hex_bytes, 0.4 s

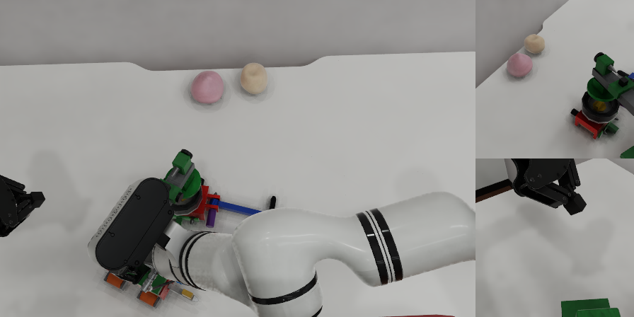R -147 641 186, -56 77 30, 47 0 88, 48. L -274 606 239, 57 74 35, 52 0 -85, 0. Camera 796, 0 90 45, 100 0 0

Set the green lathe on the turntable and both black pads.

7B07EA87D81080D7F5F13800800800800800800FFF
